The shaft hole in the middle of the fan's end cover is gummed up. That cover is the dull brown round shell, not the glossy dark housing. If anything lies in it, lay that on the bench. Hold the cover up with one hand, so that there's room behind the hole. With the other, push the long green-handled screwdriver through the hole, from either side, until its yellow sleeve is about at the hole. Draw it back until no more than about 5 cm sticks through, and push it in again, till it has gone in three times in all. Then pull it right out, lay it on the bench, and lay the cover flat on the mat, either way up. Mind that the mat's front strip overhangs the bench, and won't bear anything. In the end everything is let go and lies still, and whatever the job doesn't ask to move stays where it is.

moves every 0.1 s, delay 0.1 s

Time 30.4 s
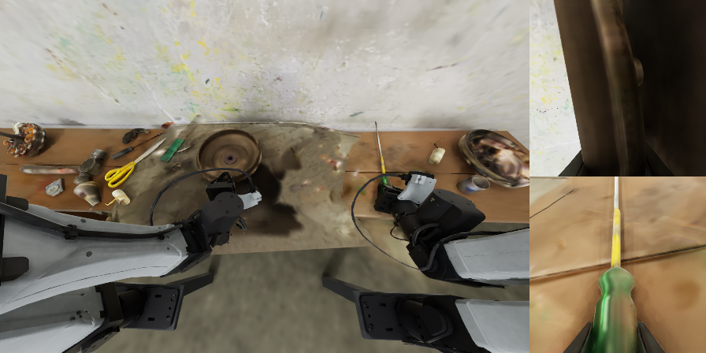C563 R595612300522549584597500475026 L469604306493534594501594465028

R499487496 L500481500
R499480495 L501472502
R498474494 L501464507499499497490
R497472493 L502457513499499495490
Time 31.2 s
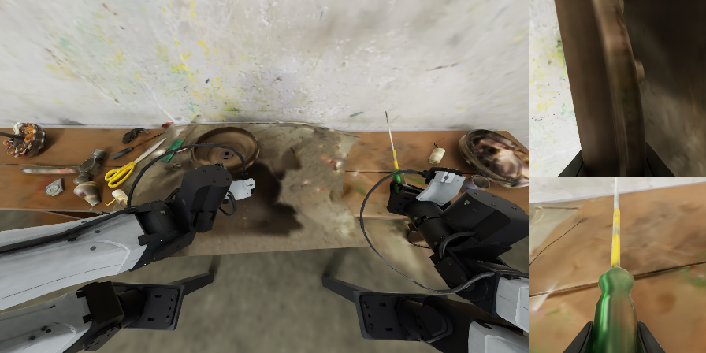C563 R593599296521547586597501476026 L466594309497551586499586449028

R466472493496485511490 L503465521485504483490
R461471492496483512490 L505465519485504481490
R467479493496486511490 L508466516491503483490
R466478492496485511490 L510463517493502482490
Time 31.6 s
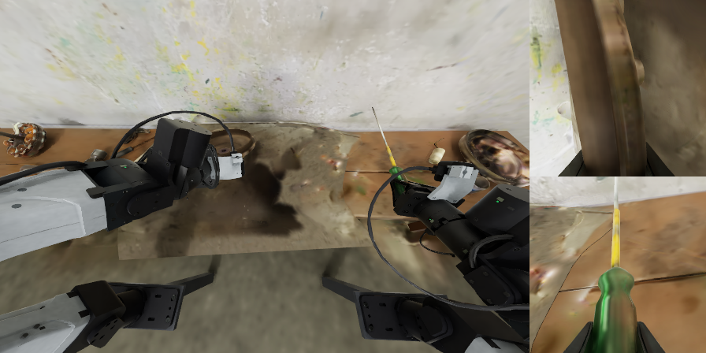C563 R585590293506550587599508489026 L461590314503570572507571430028

R464475490497485512490 L510460519494502481490
R467471492499486511490 L510461519496502482490
R465465492501485512490 L509463520495501482490
R463464490500484513490 L508466520493501481490
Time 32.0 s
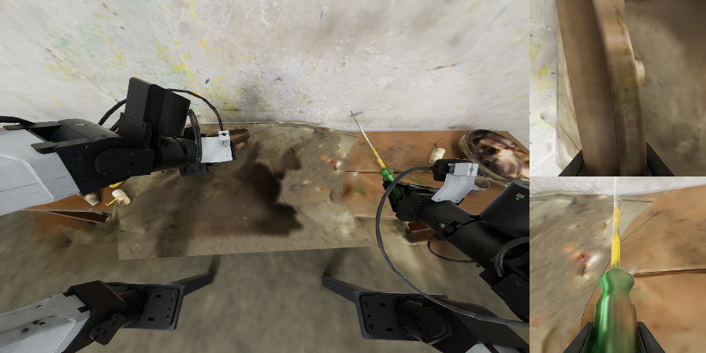C563 R577587290489554583599517501026 L459584316512578561516559421028

R466468490500486512490 L509468520495501483490
R464465488500485512490 L508467520495501481490
R462464486500484513490 L509467519494501480490
R467467488500486512490 L511469518496502481490
